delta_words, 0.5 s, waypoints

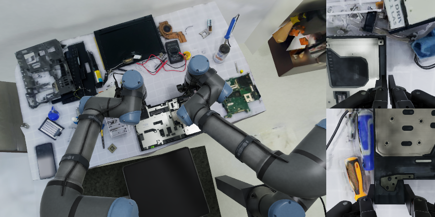R 131 1059 307, 0 100 -3, -96 0 -29, 42. L -108 1063 249, 1 100 -3, -29 3 96, 4. Camera 1111, 0 98 19, 100 0 0

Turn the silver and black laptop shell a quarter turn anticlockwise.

R right 1 down 19 tipaway 0 close 40 L right 1 down 18 away 1 tipaway 0 close 4
